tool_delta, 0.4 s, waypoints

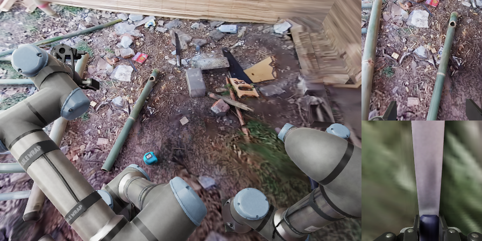R 642 1026 432, 3 100 -5, 94 -2 33, 26. L -358 601 560, -3 86 51, 100 3 0, 87. Camera 1070, 1 82 57, 100 -1 0

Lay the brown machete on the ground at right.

R500500500500500500522
